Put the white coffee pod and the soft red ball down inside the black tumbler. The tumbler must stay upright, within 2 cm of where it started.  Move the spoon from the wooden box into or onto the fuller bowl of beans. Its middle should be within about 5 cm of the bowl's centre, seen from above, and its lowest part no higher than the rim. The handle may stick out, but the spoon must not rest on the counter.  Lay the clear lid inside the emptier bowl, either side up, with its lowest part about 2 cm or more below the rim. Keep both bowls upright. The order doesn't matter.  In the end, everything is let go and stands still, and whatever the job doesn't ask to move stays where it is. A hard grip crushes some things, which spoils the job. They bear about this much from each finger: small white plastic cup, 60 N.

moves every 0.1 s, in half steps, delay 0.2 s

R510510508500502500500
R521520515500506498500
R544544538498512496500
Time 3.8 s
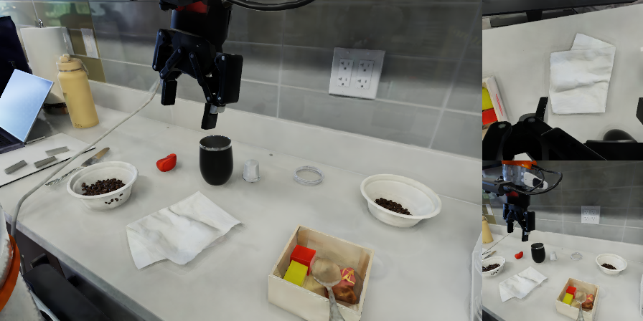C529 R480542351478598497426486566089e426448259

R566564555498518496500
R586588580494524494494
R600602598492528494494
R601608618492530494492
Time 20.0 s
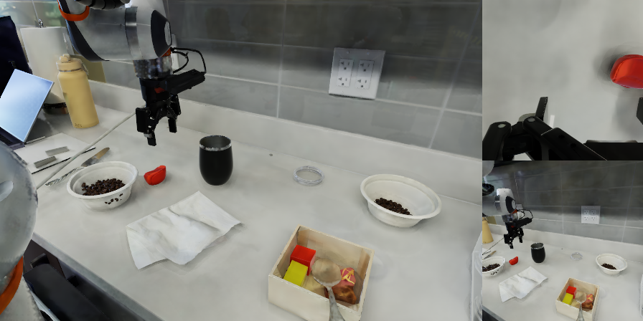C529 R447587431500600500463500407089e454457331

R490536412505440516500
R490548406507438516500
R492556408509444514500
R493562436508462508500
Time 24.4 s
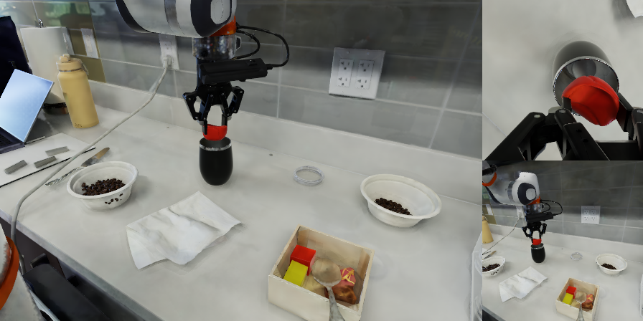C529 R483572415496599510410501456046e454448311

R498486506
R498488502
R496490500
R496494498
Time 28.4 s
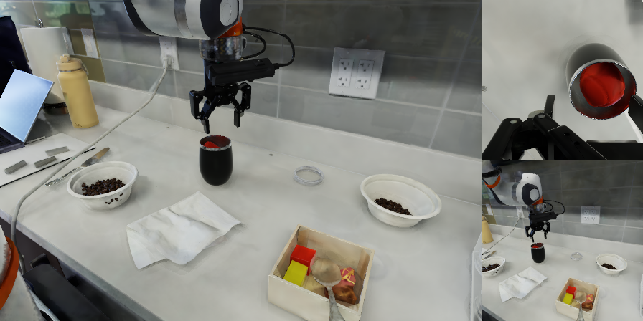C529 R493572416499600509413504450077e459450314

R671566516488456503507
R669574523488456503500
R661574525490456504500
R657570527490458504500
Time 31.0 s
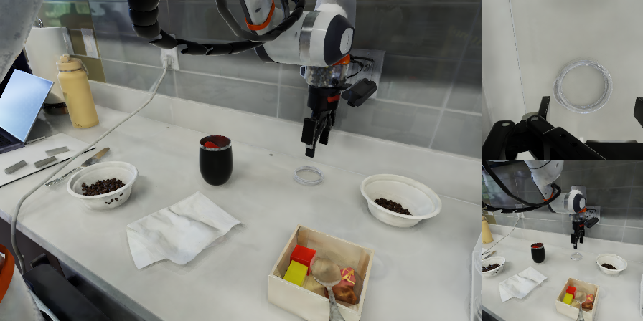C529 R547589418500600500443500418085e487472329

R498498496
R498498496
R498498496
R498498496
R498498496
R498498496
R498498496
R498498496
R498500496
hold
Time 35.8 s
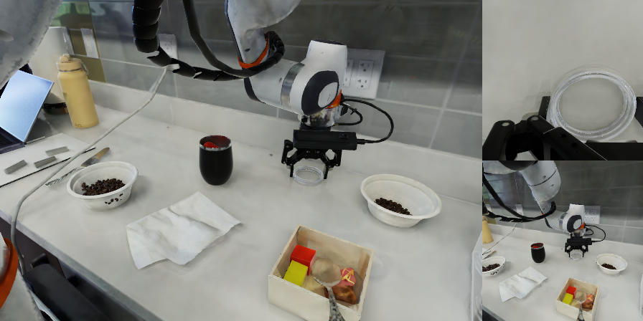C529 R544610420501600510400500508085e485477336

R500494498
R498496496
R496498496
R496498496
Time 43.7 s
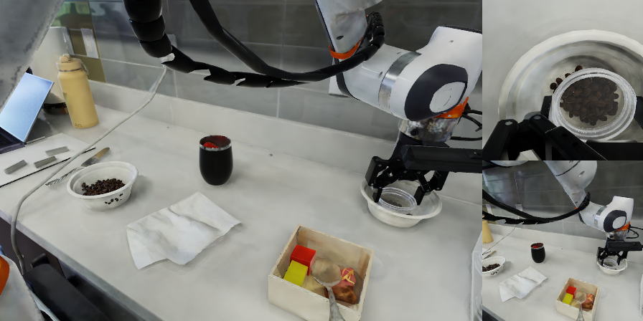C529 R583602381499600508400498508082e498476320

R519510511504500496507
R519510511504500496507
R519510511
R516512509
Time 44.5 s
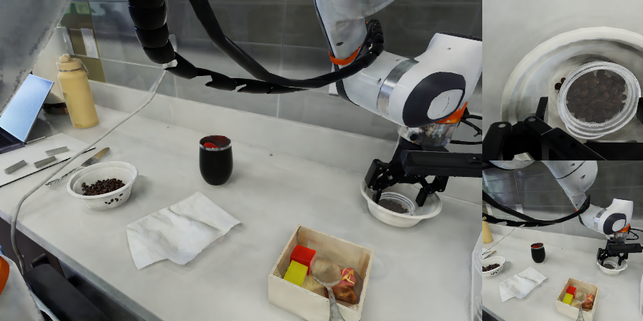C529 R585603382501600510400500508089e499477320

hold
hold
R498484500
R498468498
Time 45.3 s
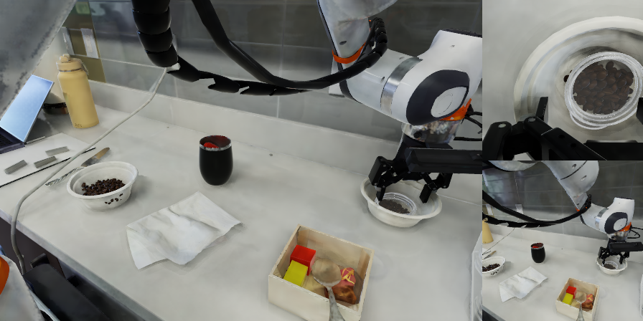C529 R588599383502599511400501508089e498475319

R396408370480508505489
R369428336476510505494
R352446316474512505489
R342456311474512505494
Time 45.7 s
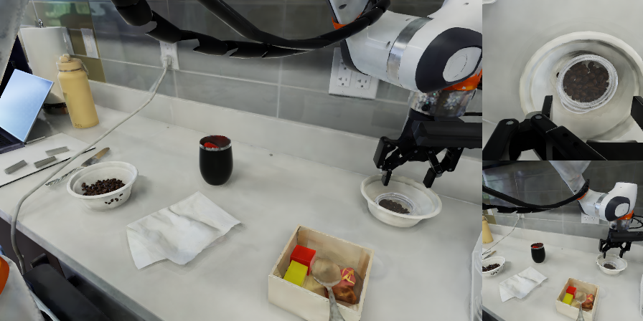C529 R582586374501600508400500509076e490466314

R338460311474512503489
R338462313474514501494
R340462317476514501487
R342462321478514499492
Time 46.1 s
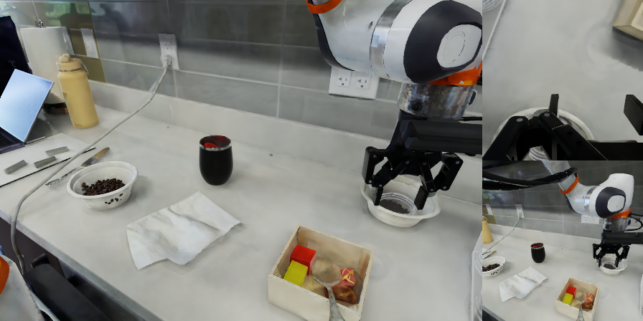C529 R564582350497600497401498513065e477453305

R346462327480512499488
R348462331480512499495
R363466350482512499492
R378468367484512499500
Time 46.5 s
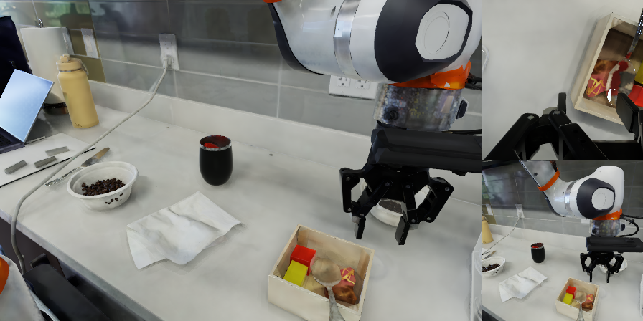C529 R547579327496599487401498517051e462446294

R406474400488510499500
R427480425490508496500
R448484450492506496500
R462490466492506496500
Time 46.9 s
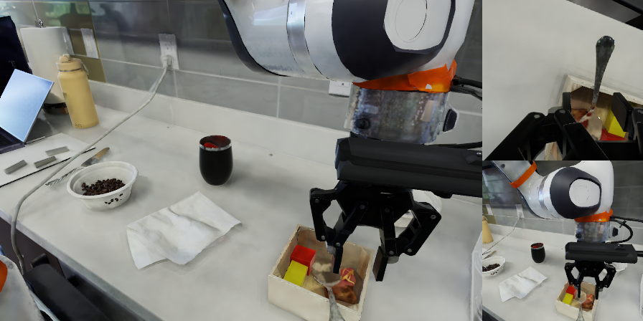C529 R535576312495598483402498519047e450443286

R471492473494506498500
R477492477494506498500
R479492477494506498500
R479492477494506498500
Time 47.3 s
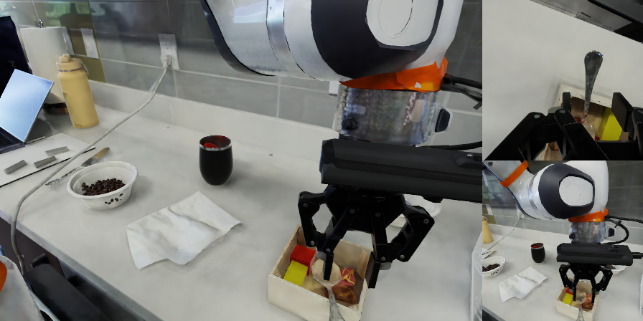C529 R533576311495598482402499520047e446442283

R481492481496504498500
R485494489
R490496496
R496498500
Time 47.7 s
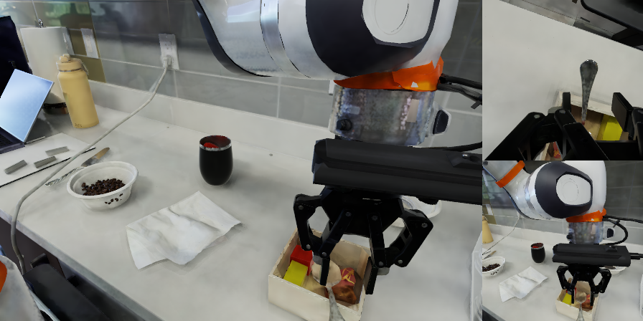C529 R530575308495598480402500522047e444442282

hold
R502502504
R502502504
R504502502
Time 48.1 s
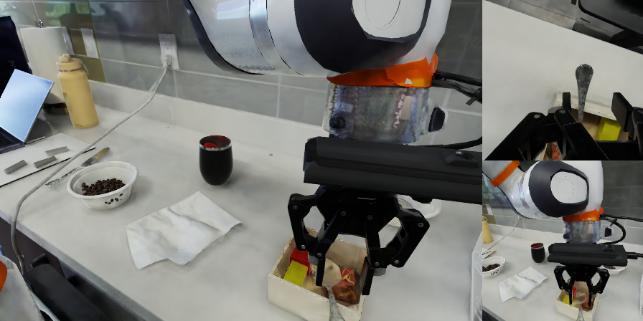C529 R529575308496598480402500522047e442442281

R504502502
R504502500
R504502502
R504502502
R504502502
R504502502
R504502502
R504500502
R504500502
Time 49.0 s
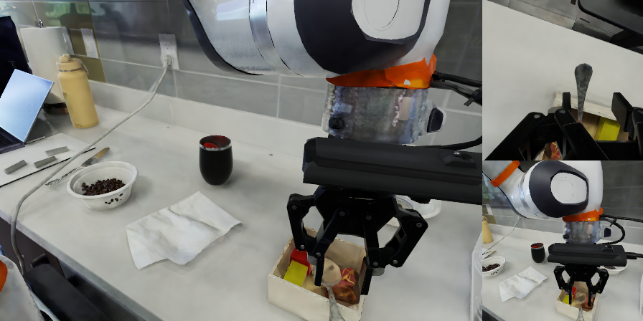C529 R529575308496598480402500522047e443442281

R504500502
hold
hold
hold
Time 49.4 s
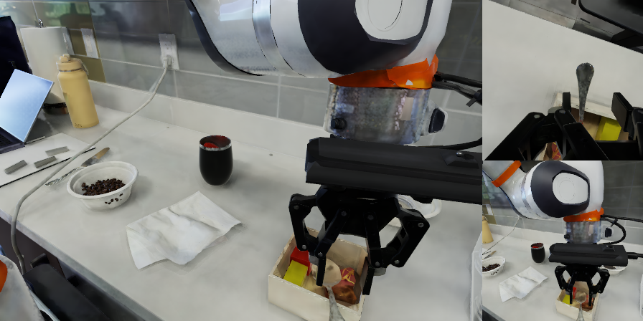C529 R530575308496598480402500522047e443442282

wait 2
R498510498
R498520496
R498544490500498500500
R497564486
R499574484
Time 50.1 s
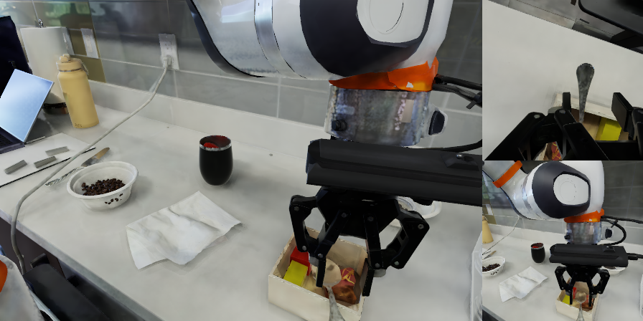C529 R530576308495598479402499522047e445442283

R497576484
R497560486
R497544488
R500526490
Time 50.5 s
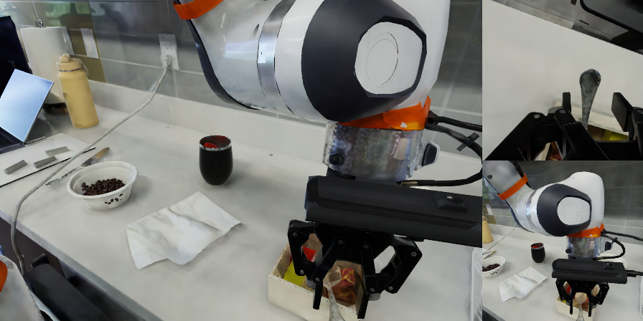C529 R529586306494598479402498521047e451443285

R500514492
R500508494
R500506494502498494500
R498504494502498496460
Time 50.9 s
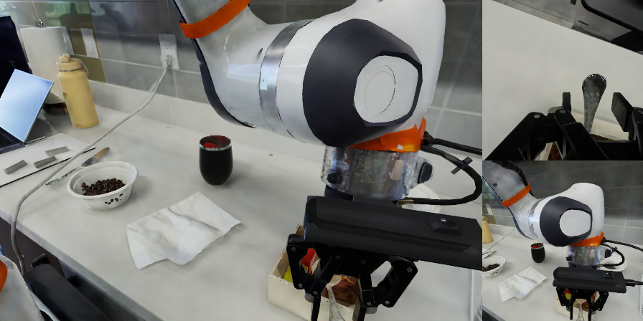C529 R530589306494598479402498521047e454443287

R496502496502500498460
R496500500502500498460
R498496502502500500466
R498496502500500500475
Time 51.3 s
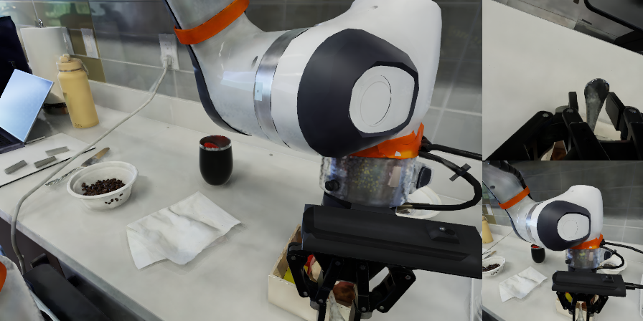C529 R530590305495598479402500521026e454443287

R498494502500500500481
R498496502500500500481
R498496502500500500481
hold
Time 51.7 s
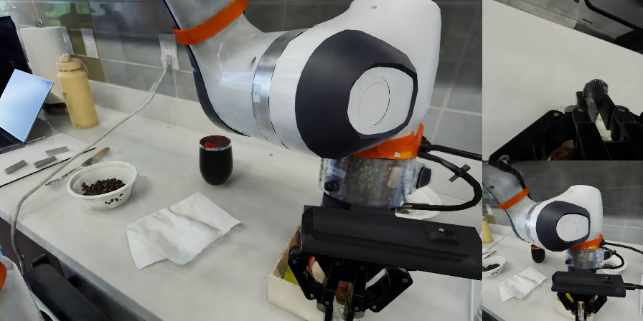C529 R530590305496598480402500521019e454443287

hold
hold
hold
R498488492502500500490
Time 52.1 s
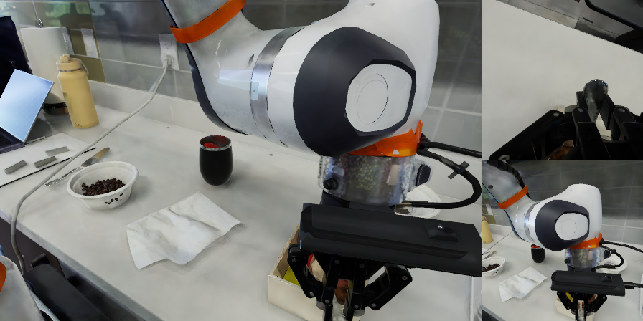C529 R530589305496598480402501520019e452443286

R495476488506500500490
R493450476512500499490
R489428468518498499490
R487410467522498499490
R485400471524498499490
R466404503520498499490
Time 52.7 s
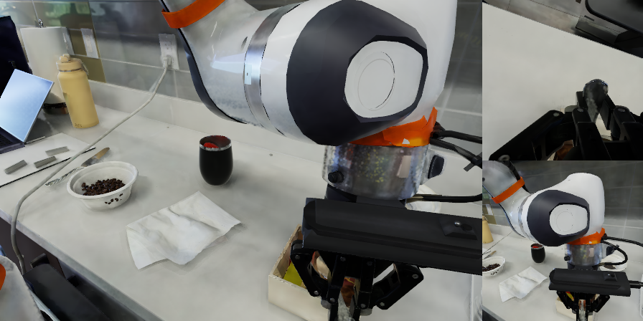C529 R530582301498599484402501522019e444443281

R452412536518498499490
R422434582516496499490
R399450617516496501490
R382468637514500501490
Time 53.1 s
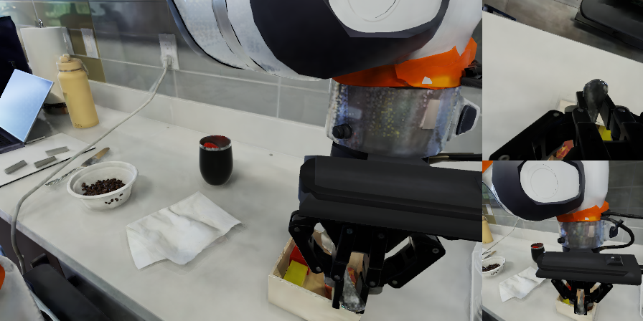C529 R526569302500600491403502523019e429445273

R374478644514502499490
R370484642514504499490
R368488636514504499490
R364492628514504501490
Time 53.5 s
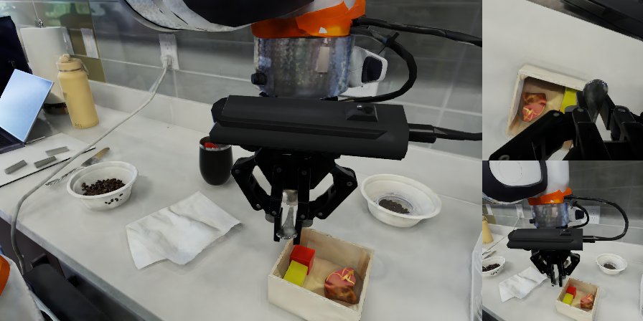C529 R510565323501600496403502523019e419448266

R359496624514504501490
R353500617514504501490
R351502613514504501490
R347508609514504499490
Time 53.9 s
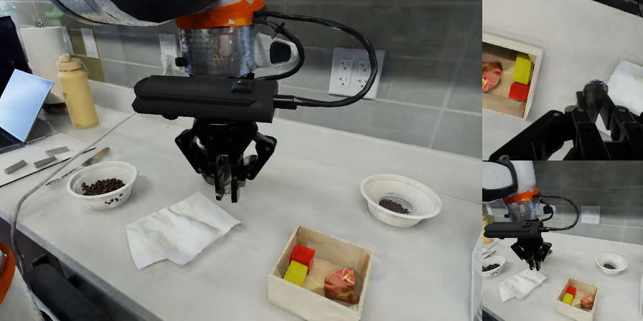C529 R490564341503600501403502525019e415452258

R346512605516504499490
R340516597516504499490
R336520591516504501490
R332524584514504501490
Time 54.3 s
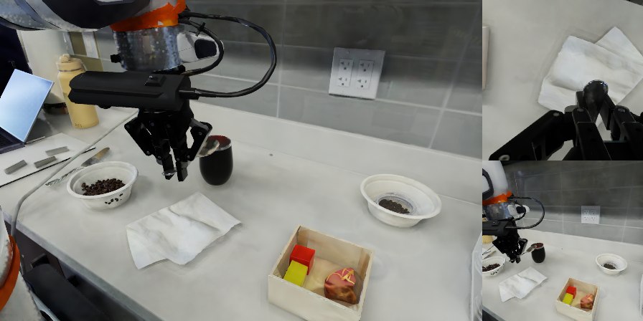C529 R468566355505600506404503527019e416454253

R327530578512504503490
R323536572512504503490
R319540568510504506490
R319544564508502508490
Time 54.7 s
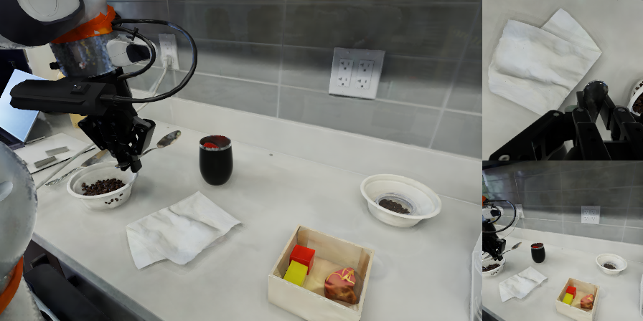C529 R446569365509599513405504530020e419453252

R319548562508502510490
R340552555504502510490
R358558548503502512490
R396552537501500512490
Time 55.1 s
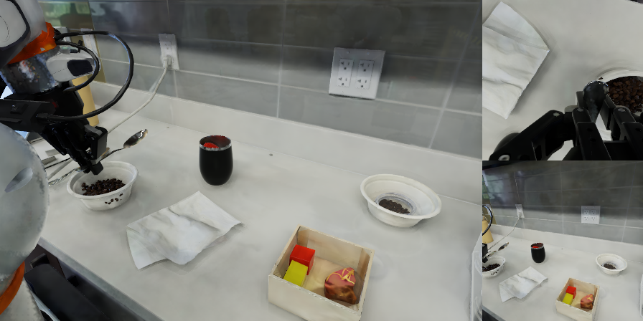C529 R425575371512597519405505532020e420450259

R427546531499500512490
R451530526498500510490
R461516522498498510490e506488556
R465506520498498510490
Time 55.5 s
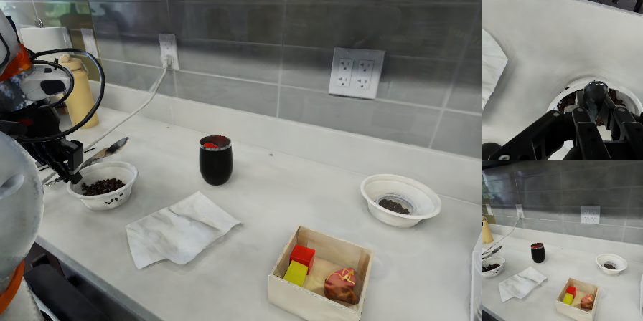C529 R416582373511597520406504533020e419447269

R467500519500498508490
R467498517500498508490
R467498517500498508490
R471500513498498508490
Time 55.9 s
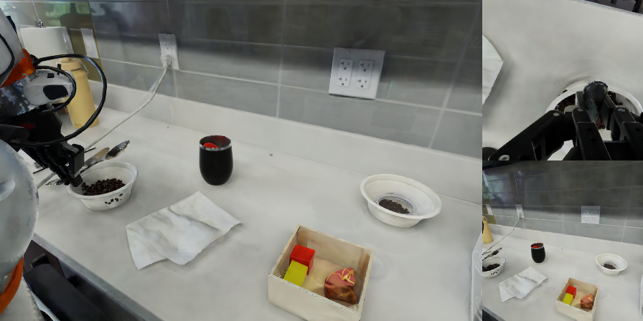C529 R415583374510597520406503533020e419447272

R478502509498498506490
R488502505
R496502502
hold
